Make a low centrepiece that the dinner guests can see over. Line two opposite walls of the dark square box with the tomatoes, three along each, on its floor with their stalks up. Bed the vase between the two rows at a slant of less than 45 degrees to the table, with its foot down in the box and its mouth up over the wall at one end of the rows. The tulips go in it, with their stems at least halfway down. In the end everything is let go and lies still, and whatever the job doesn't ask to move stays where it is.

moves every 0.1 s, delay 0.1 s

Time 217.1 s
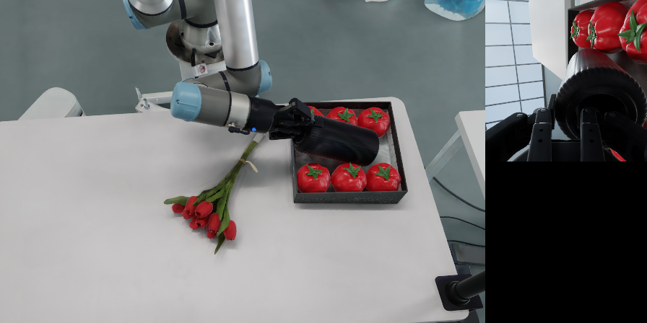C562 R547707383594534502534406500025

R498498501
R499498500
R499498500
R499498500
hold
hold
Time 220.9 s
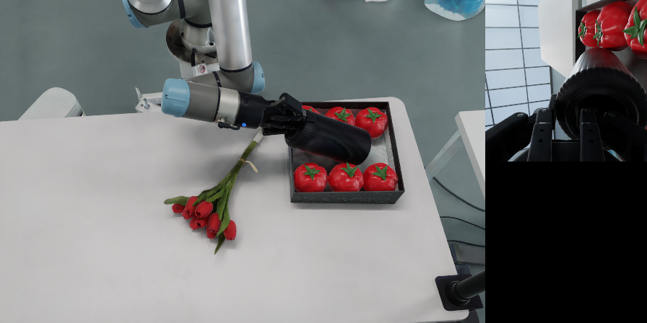C562 R543704384596529499529404499024

R496506499501501499490
R497506500
R498505500
R498505500
R497505500
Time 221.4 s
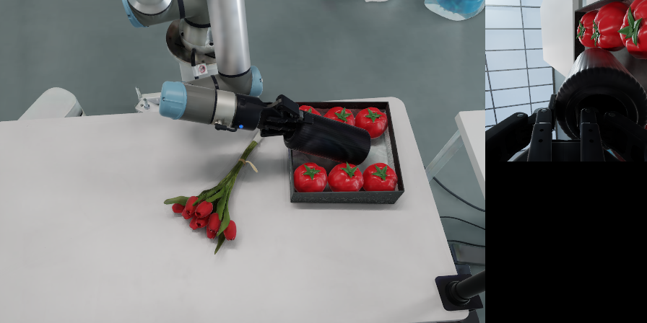C562 R542705384596527499527404499025

R497505500
R498505500
R498505500
R498505500500500499490
R498504500
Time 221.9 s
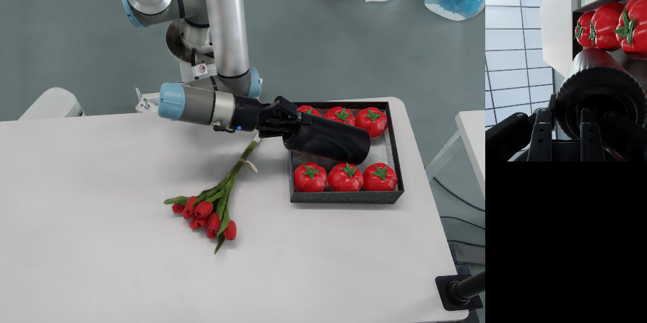C562 R541706384596527499527404499025

R498504500
R499504500
R498504500
R498504500
R498505500
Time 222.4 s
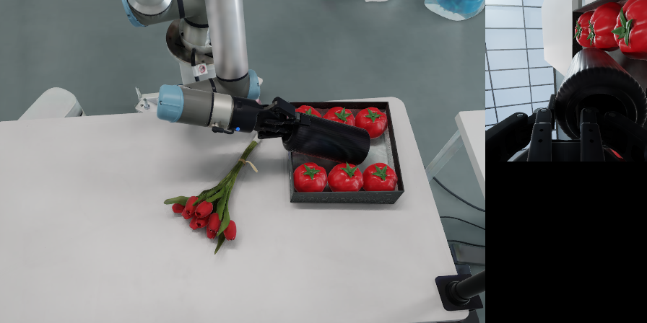C562 R540707384597526499526403500025

R498505500
R499504500
R499503500
R500503500
R500503500
R500502500
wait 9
R500502500
R500503500
R501504500
R502504500
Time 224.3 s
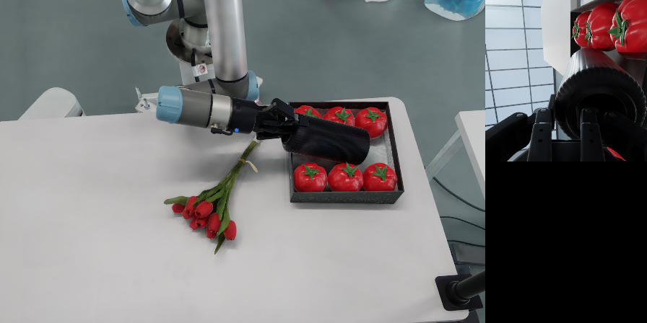C562 R540708384597526499526403499025

R503503500
R505503500
R504502500
R502502500
R501502499501500500523
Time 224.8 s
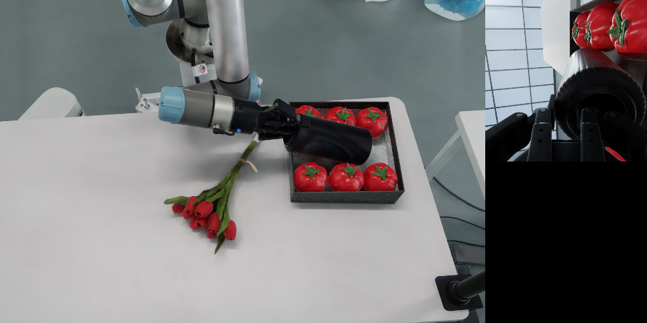C562 R541709384596526499526403499025

R501501499501500500523
R500501500501500500523
R500500500500500500518
R500500500500500499507
hold
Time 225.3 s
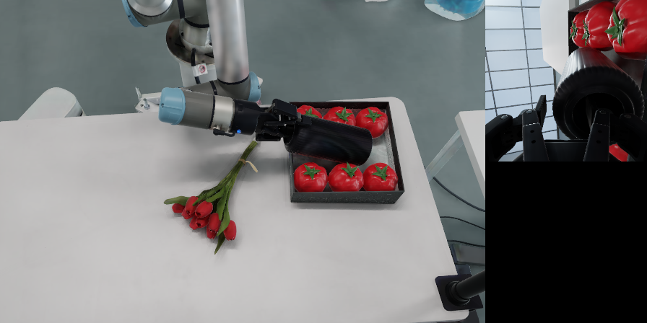C562 R541709384596526499526404498048

hold
hold
hold
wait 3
R495498500
R490497500
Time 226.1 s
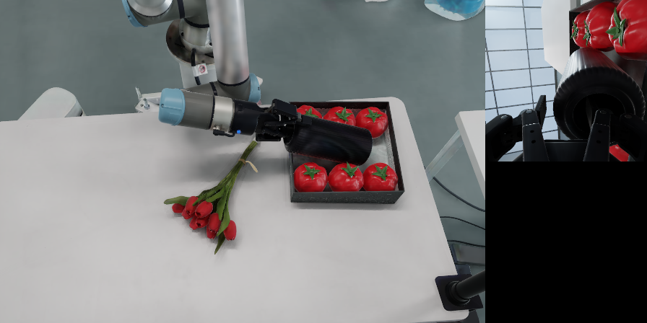C562 R541709384597526499526403498049

R487495501
R489496501
R490496501
R491497501
R491497501
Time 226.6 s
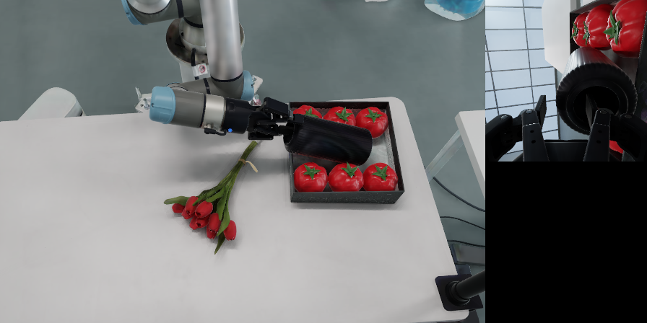C562 R536707384597525499525403498049

R492498501
R493498500
R494498500
R495498500
R496499501
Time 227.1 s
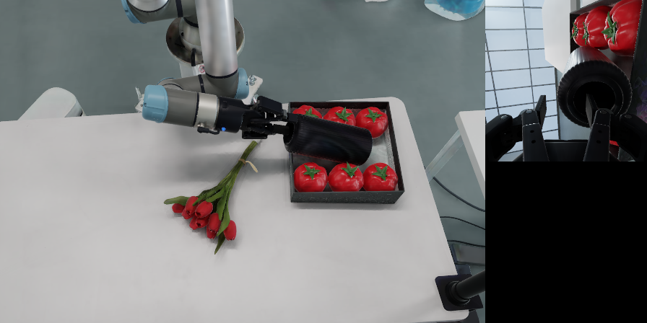C562 R533706384597525499525403498049

R494496501500500504514
R490493501500500508514
R488490501499500509514
R492495501499500506500
R497499500
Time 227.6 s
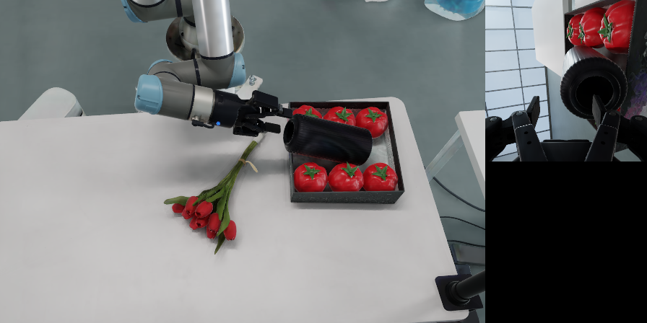C562 R529704384594533499533406498063

hold
hold
hold
R500502497502501502500
R501506488505503507500
R500510479510505513500
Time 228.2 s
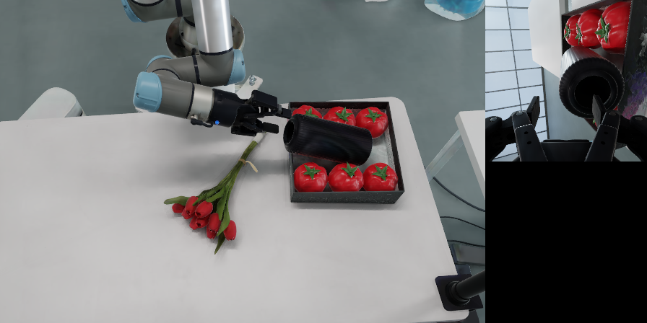C562 R528704383593536498536407497063

R498512475512507518500
R495511477513508520500
R494507483510507519500
R495504489507505513500
R497501496503502506500
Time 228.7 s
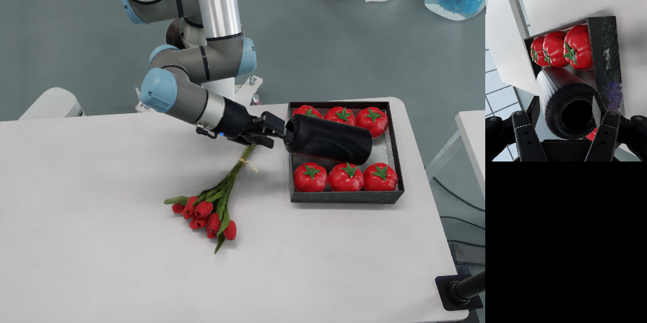C562 R527709374580560497558422477063

hold
hold
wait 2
R499502499501501502500
R496511496503502507500
R491523492507504514500
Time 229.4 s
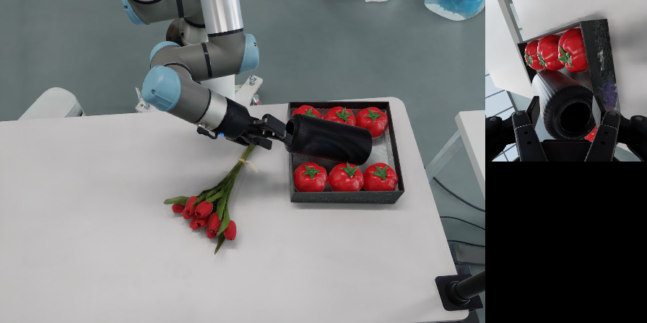C562 R526710373577564498561425474063

R484532490510506520500
R477538491512508526500
R470538494512508530500
R464534496512507532500
R460527498510506532500
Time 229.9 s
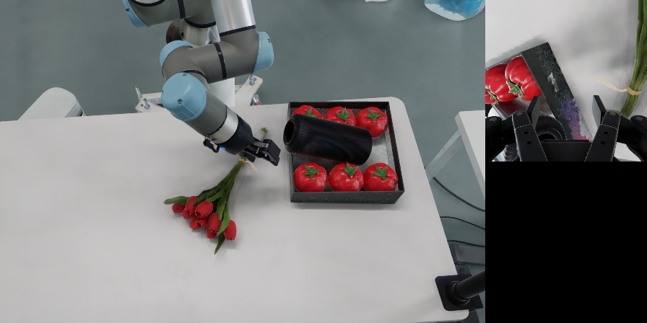C562 R517724369549587503580457457063

R460519500508505530500
R463511501506503526500
R470505501504502521500
R481502500503501514500
R492501500501501506500
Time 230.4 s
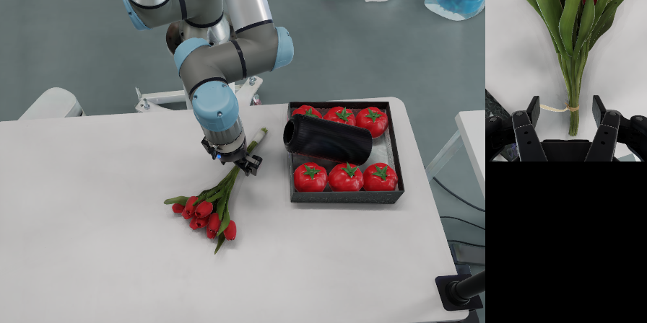C562 R501730369510599511586497450063

R498501500
hold
hold
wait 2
R499506500
R499512500
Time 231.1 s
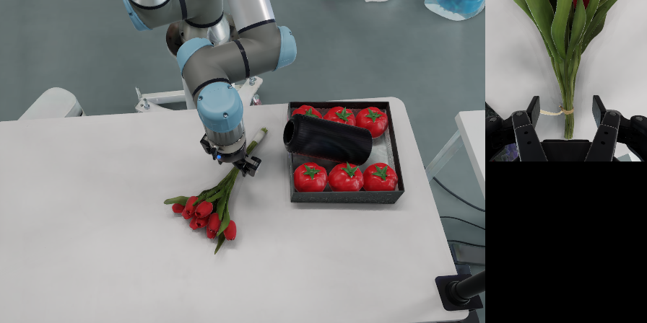C562 R500730369507599512586500449063

R500517500
R500518500
R500518500
R500518501
R500515501
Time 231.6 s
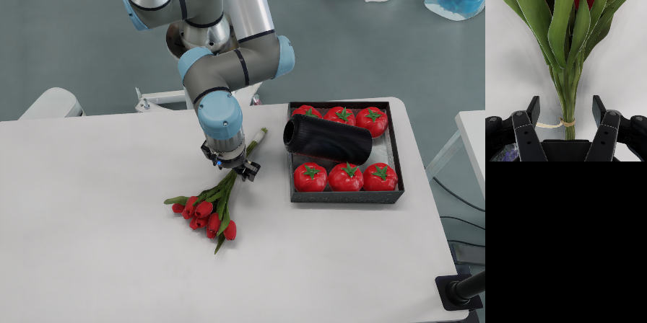C562 R500737369507599512586500449063

R500512501
R500510500
R500508501
R500506500
R500503501500500500460
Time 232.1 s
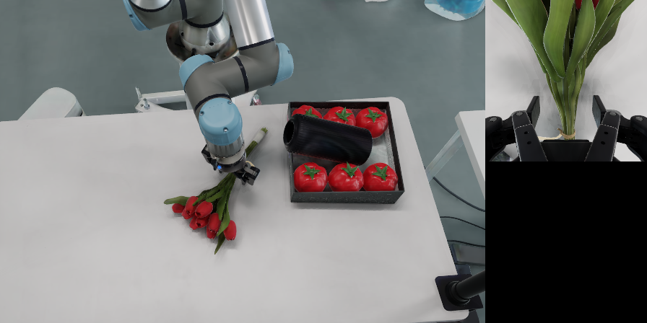C562 R500742369507599512586500449063

R500502500500500500460
R500501501500500500460
R500500500500500500460
R500500500500500500467
R500500500500500500476
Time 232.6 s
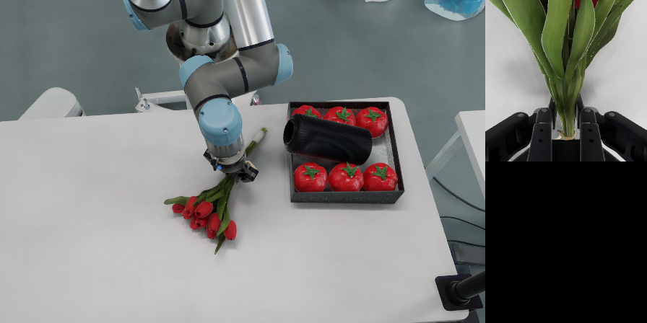C562 R499742369507599512586500449024

R500500500500500500477
R500500500500500500478
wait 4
R496497502
R491494505
R488491507
R487491508
R488491507
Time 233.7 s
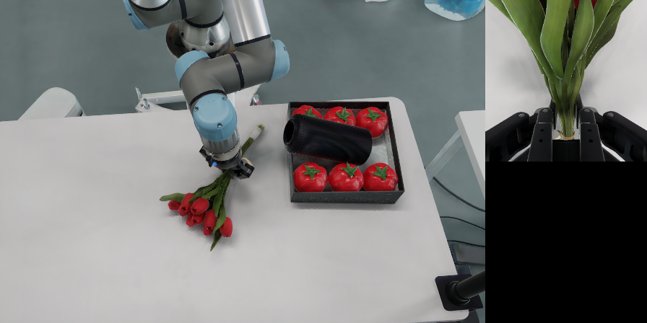C562 R497740371507599512586500449022

R487491507
R487491507
R487492507
R492495505
R497498502
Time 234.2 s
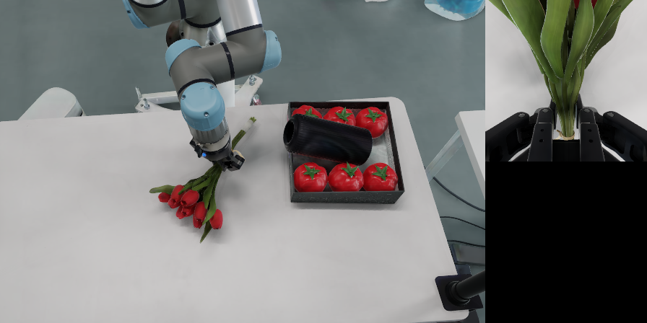C562 R491736374507599512586500449022

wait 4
R499499500500501501490
R499495501500504502490
R499489502500508503490
R498483502500513503490
R497478503499517504490
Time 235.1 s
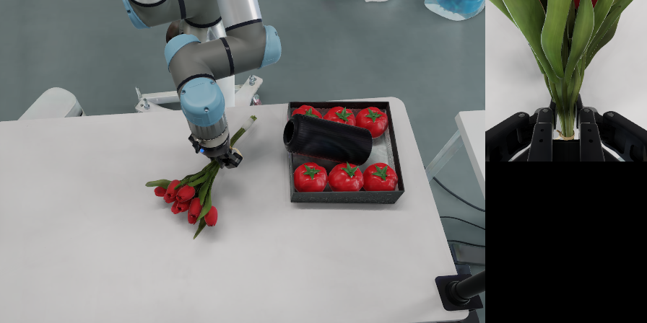C562 R490734375505599511582502443022

R496475504498520505490
R495471505498522506490
R494470507498524506490
R493468508497526506490
R493468509496527506490
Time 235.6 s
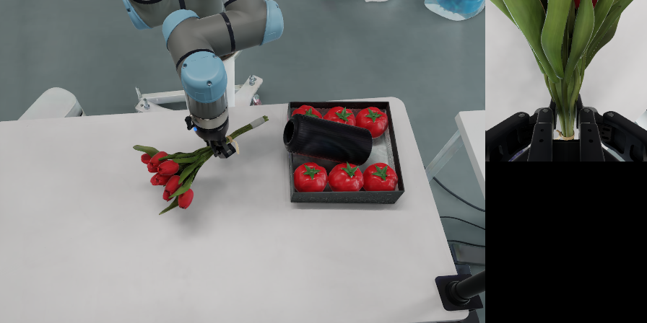C562 R488722377500600508558507419022

R492468510496527505490
R492470510496526505490
R492471509496524504490
R493474509496523504490
R494477508496520503490
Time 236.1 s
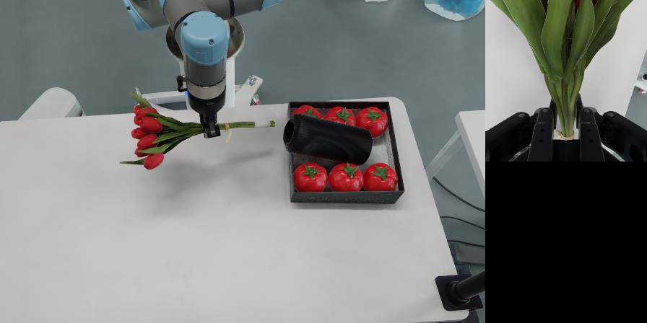C562 R485708382494600503521504402022

R495481507496516503490
R496486505497512502490
R497491503498508501490
R499496501500504500490
hold
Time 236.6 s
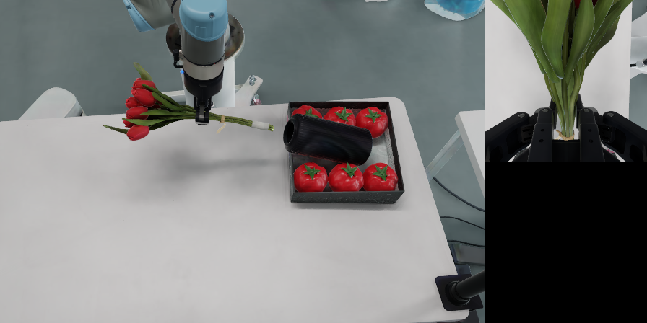C562 R482702384491600500499500400022

hold
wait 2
R505503500
R510506499
R515509500
R511507500
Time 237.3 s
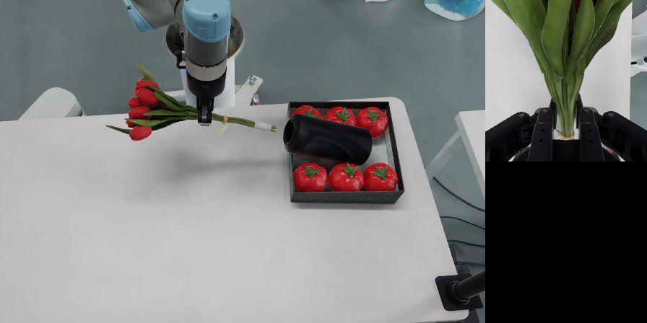C562 R485703384491600501499500400022

R512506501
R513505500
R516506500
R516506500
R516507501
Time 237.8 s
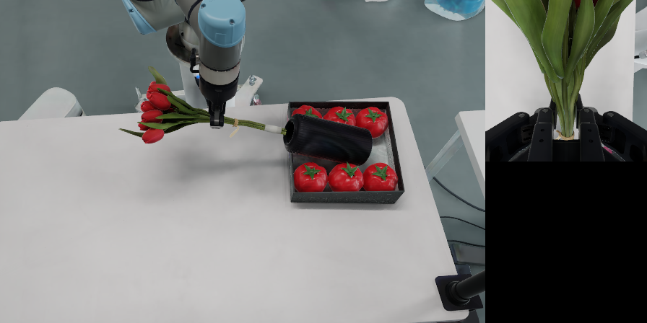C562 R490705384491600501499500400022

R513505501
R512505501
R513505500
R516506500
R516507500
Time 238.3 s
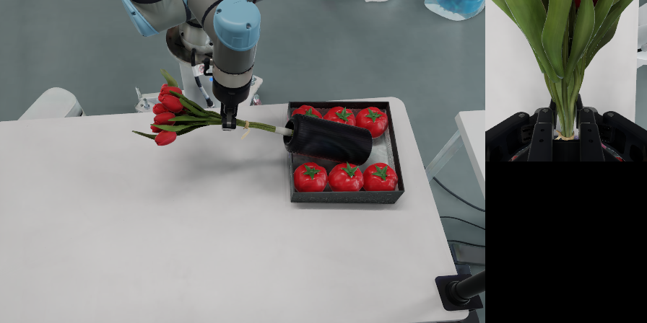C562 R497707384491600501499500400022

R516506501
R516506501
R516506501
R511505500
R511506500
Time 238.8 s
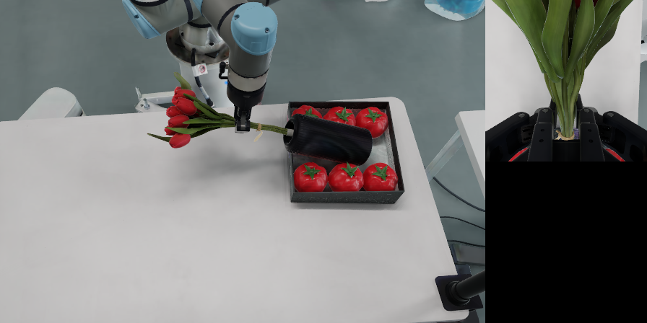C562 R504710384491600501499500400022

R512506500500499499490
R516507501500499498490
R516508501
R516508501500500498490
R516508501500500498490
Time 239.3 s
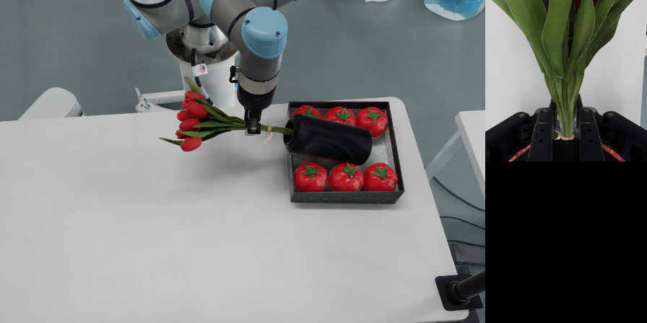C562 R510712384493600500500500400022

R515507501500500497490
R515507501
R515507500
R516506501
R516506500
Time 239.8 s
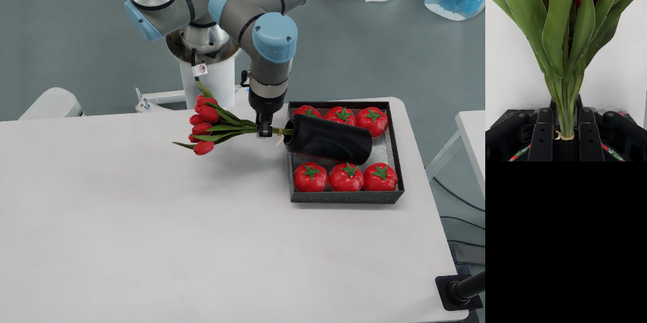C562 R516715384496600500500500400022

R516505500500500499490
R515505500
R514504500
R509503500
R507504500500500495490
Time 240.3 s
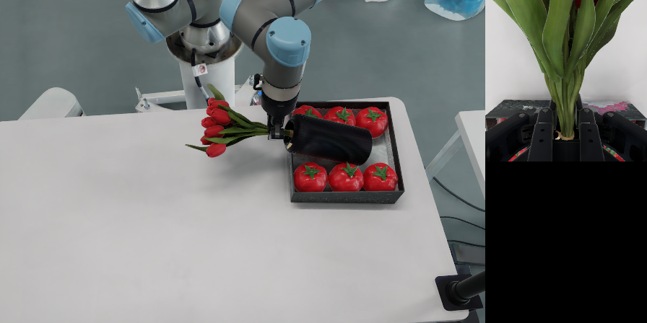C562 R523718384497600500500500400022

R506505500500500491490
R505506501500500489490
R503505500500500490490
R501503501500500493490
R501502500500500496490
